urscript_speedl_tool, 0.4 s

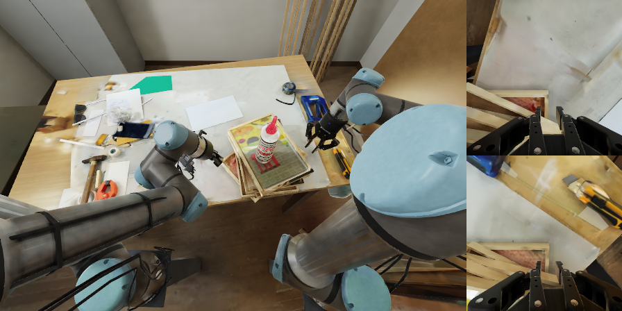R 316 673 390, -26 94 -22, 66 0 -75, 30. L -70 675 354, 32 91 28, -65 0 76, 31. Camera 761, -1 88 47, 100 1 0

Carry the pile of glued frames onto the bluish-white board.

speedl(in_tool([0.000, 0.001, 0.092, 0.00, 0.00, 0.00]), a=5) # right
rq_move(165) # right
speedl(in_tool([0.001, 0.000, 0.092, 0.00, 0.00, 0.00]), a=5) # left
rq_move(166) # left
